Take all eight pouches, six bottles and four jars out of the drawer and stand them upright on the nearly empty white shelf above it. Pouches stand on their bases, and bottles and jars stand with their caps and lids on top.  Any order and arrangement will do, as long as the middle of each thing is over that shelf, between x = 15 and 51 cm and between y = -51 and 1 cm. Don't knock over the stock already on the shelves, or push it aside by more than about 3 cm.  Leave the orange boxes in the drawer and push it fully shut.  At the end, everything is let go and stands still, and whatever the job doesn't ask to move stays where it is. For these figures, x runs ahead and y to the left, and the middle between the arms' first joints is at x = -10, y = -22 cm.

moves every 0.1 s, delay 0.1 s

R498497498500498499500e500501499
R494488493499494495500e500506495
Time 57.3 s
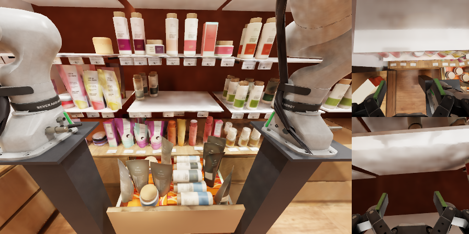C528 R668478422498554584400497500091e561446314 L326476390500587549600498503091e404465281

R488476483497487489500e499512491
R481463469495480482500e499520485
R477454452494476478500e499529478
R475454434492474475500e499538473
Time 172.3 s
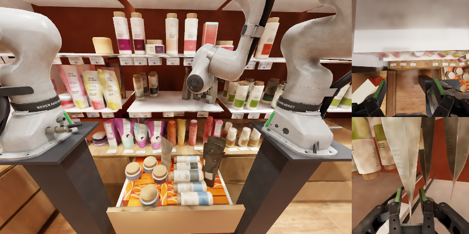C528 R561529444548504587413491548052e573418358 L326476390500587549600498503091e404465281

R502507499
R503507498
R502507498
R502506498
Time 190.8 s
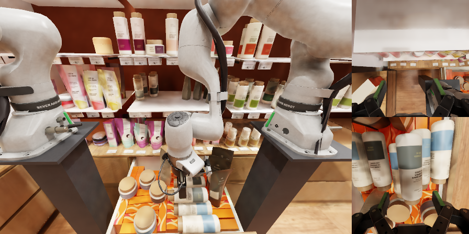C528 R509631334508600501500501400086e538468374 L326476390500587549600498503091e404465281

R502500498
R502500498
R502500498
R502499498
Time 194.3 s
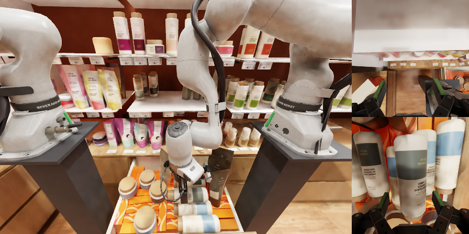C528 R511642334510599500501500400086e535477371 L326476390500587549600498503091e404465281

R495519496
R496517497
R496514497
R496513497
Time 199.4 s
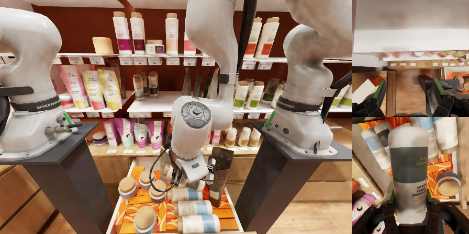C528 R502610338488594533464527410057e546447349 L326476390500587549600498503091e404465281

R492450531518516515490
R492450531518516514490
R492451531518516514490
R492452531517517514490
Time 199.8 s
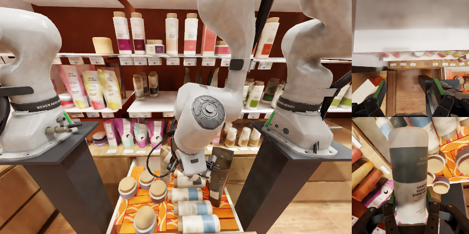C528 R499597347481584551447535423057e552438344 L326476390500587549600498503091e404465281

R493454532517518513490
R493454531517518513490
R493455531517518513490
R492455531517518513490
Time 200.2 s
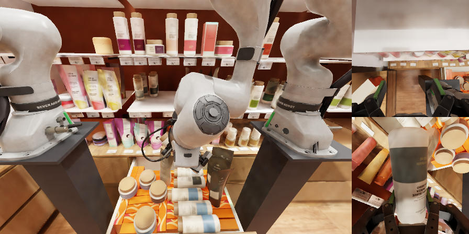C528 R497585357479571568429537440057e557434341 L326476390500587549600498503091e404465281

R491456531517518513490
R490457531517519512490
R488458530517519512490
R487459529516519512490
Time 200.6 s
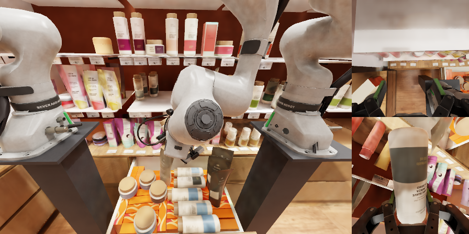C528 R495573367483555582415534459057e559433339 L326476390500587549600498503091e404465281

R487461529516519512490
R488463529516519512490
R488465530517519512490
R488467529517520512490
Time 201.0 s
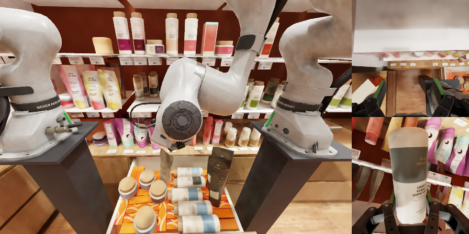C528 R491560377490540591405525479057e559433337 L326476390500587549600498503091e404465281

R488470529518520511490
R488472528518520511490
R488473530518520511490
R488473531517520511490
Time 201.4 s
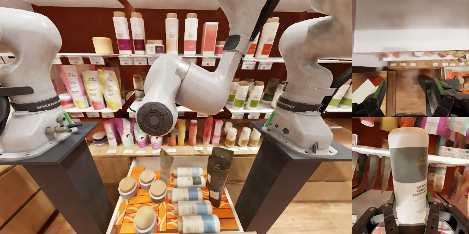C528 R488549387502524597401512499057e556436337 L326476390500587549600498503091e404465281

R492481527514517508490
R495488521510513505490
R498495515507510502490
R501499510505509500490
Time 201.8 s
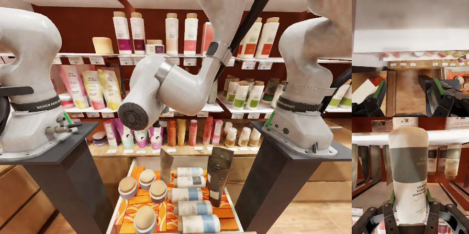C528 R486543396511513598401502511057e553440336 L326476390500587549600498503091e404465281

R502500508504508500490
R501500507503507499490
R501500507503507499490
R501500507503507499490
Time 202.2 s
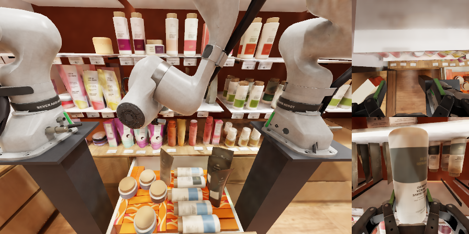C528 R486541399513511599401500513057e552441337 L326476390500587549600498503091e404465281

R501500507503507499490
R501502505502507499490
R501503502502506498490
R501504500501505498490
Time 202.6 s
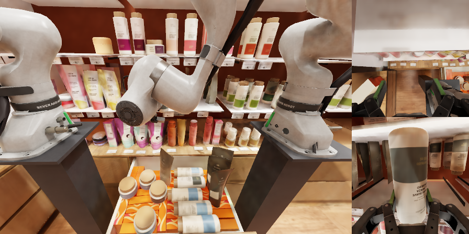C528 R486540401515510598401498515057e552441337 L326476390500587549600498503091e404465281

R501505499501505497490
R501505498501505497490
R501505498501505497490
R500504498501504497490
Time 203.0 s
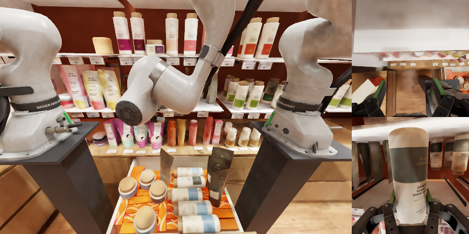C528 R487541401517510598401498517057e551442337 L326476390500587549600498503091e404465281

R498503499501503497490
R498501499
hold
hold
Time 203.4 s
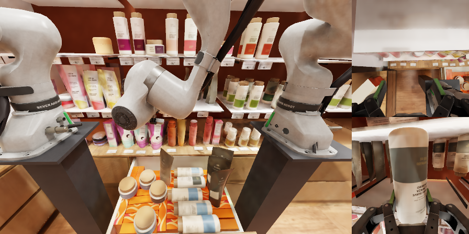C528 R486542401520508598402500520057e550445336 L326476390500587549600498503091e404465281

R501498500
R502498500
R502499500
R502499500
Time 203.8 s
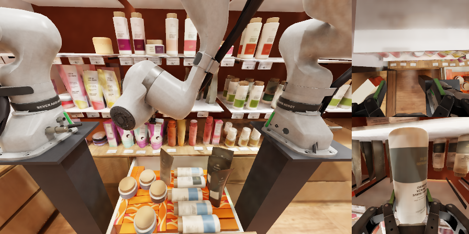C528 R486542401520508598402500520057e550445336 L326476390500587549600498503091e404465281

R502499500
R502499500
R502499500
R502498500
R502498500
R502498500
R502498500
R502498500
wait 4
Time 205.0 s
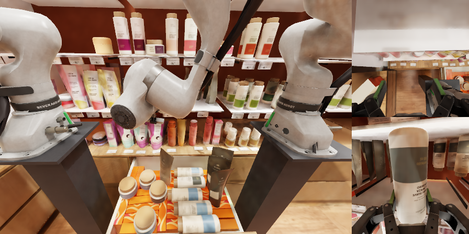C528 R487541401520508598402500520057e550444337 L326476390500587549600498503091e404465281

hold
R498501500
R498501500
R501502515
R504503530
R504503530
R503501539
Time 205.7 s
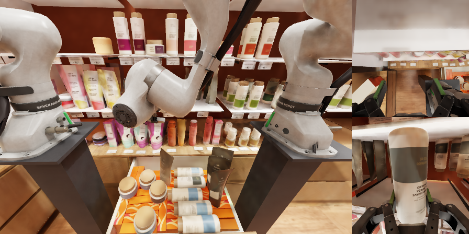C528 R488542405522509597402501522057e550444338 L326476390500587549600498503091e404465281

R503499543500497502490
R503498545500497502490
R504497548501497502490
R505497549501497502490
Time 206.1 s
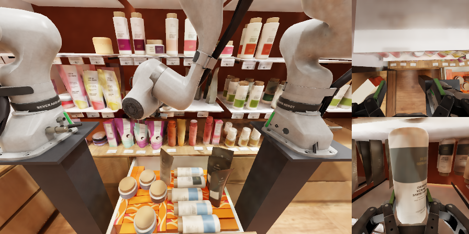C528 R491543418522509597403502522057e549443343 L326476390500587549600498503091e404465281

R504498547501497502490
R505498547501496502490
R504498548501496502490
R504498547501496502490
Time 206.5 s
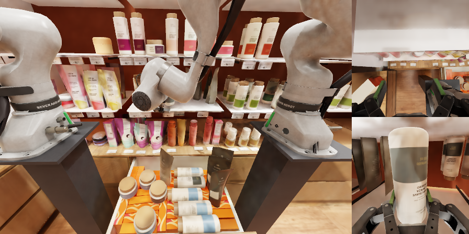C528 R494543432522509597402502522057e549441348 L326476390500587549600498503091e404465281

R504498547501497502490
R504497548501497502490
R503497546501497502490
R502498544501497502490
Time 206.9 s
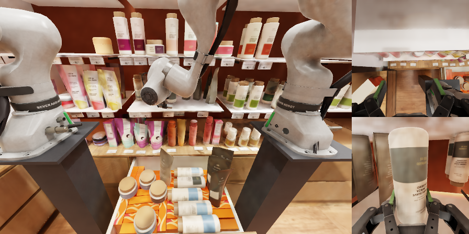C528 R497543446522509597402502522057e549441353 L326476390500587549600498503091e404465281

R501498538501497502490
R500499532501497502490
R498499526501497501490
R496499521501496501490
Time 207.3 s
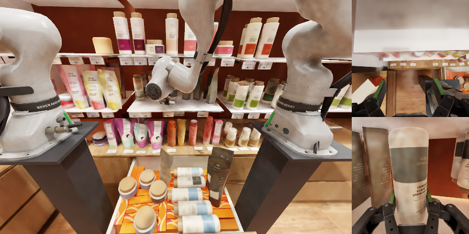C528 R499542456523510597403501523057e549441358 L326476390500587549600498503091e404465281

R495502517502496501490
R494505513502496501490
R494507511502497501490
R493509511502497501490
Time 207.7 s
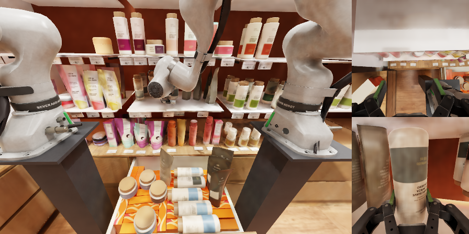C528 R500543459522511597403501522057e549441359 L326476390500587549600498503091e404465281

R493510511503497501490
R492512512503496501490
R491510511503496501490
R490508510503496501490
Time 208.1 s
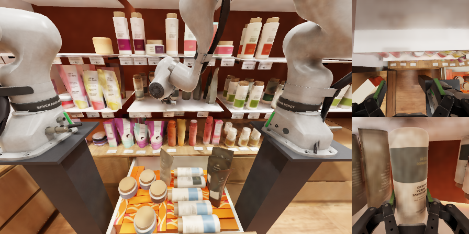C528 R501545460522511597403501522057e548441360 L326476390500587549600498503091e404465281

R490505509503497501490
R489503508503497501490
R489503508503497501490
R490503508503497501490
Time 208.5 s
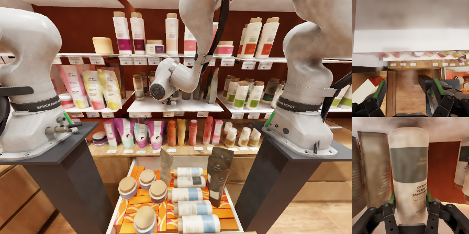C528 R500546461521511597402501521057e548443360 L326476390500587549600498503091e404465281

R492502506503498501490
R494501503
R496500500
R498499498
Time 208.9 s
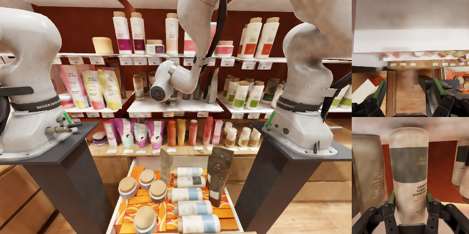C528 R498547463519509598402500520057e546445360 L326476390500587549600498503091e404465281

R500497498
R502497498
R503498499
R503498499
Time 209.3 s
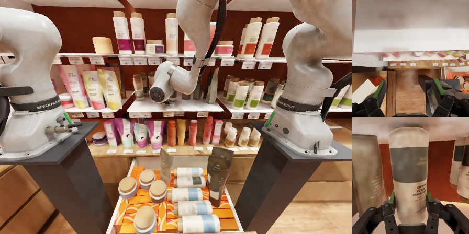C528 R497546463519508598402499519057e546445359 L326476390500587549600498503091e404465281

R504499499
R504499499
R503499499
R503499499
R503499499
R503499499
R503499499
R502499499
R502498499
R501498499
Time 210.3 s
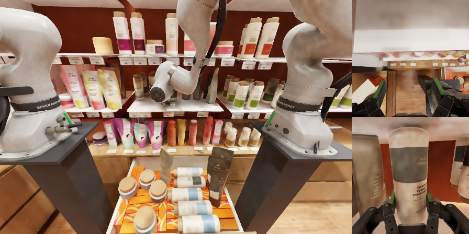C528 R498546463519508598402500519057e546445359 L326476390500587549600498503091e404465281

R501498499
R501502499
R501507499
R501507499
R501507499
R500507499499500499524
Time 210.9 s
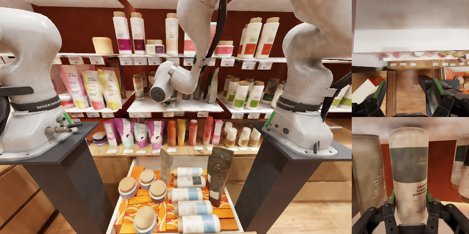C528 R499547463519508598402499519057e546445359 L326476390500587549600498503091e404465281

R499506499499500499524
R498506499499500500524
R498506499499500500519
R498506499499500500506
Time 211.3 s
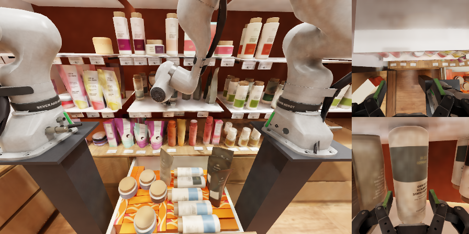C528 R499547463519508598402500519081e546445359 L326476390500587549600498503091e404465281

R498506499
R498506499
R499505500
R499505501
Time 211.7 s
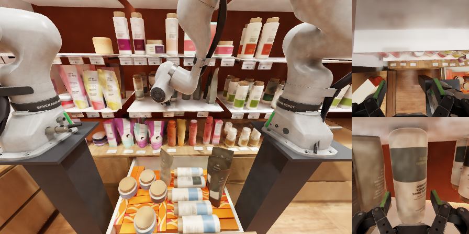C528 R498547462519508598402500519081e546445359 L326476390500587549600498503091e404465281

R500504502
R500504502
R499504502
R496499487
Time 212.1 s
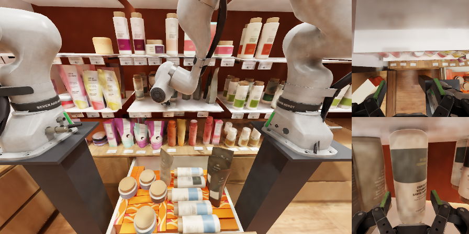C528 R499547462519509598402500519081e546445359 L326476390500587549600498503091e404465281

R493494473
R493491469
R493487460
R494485455
